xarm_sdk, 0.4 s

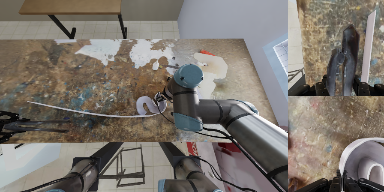R 436 -178 42, 0 0 -100, -42 91 0, 5. L 281 539 149, 4 -1 -100, 99 -9 4, 50. Camera 318 -43 565, 25 -1 -97, -1 -100 0
right.set_servo_cartesian([435.8, -177.9, 42.5, 179.9, 0.3, -155.0])
right.set_gripper_position(46)
left.set_servo_cartesian([281.3, 538.9, 149.3, 177.5, 0.2, 84.8])
left.set_gripper_position(481)

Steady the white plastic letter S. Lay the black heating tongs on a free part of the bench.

right.set_servo_cartesian([435.7, -177.9, 42.4, 180.0, 0.4, -155.0])
right.set_gripper_position(0)
left.set_servo_cartesian([233.0, 545.9, 39.6, 180.2, 18.6, 88.3])
left.set_gripper_position(472)
